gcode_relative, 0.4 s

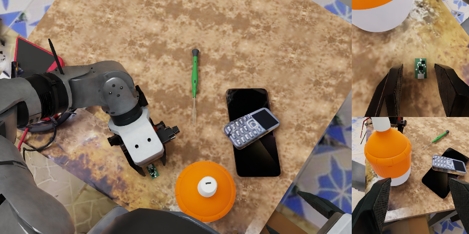R 203 -80 143, 15 89 -43, 98 -18 -2, 60. L 160 126 24, -29 -60 -75, -90 44 0, 33. Camera 83 22 754, 23 16 -96, 58 -81 0

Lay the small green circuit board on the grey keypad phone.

T1 G91 G1 X0.0 Y0.0 Z0.0 A0.0 B0.0 C0.0 S59.8
T2 G91 G1 X-0.5 Y0.1 Z-8.2 A0.0 B0.0 C0.0 S31.6
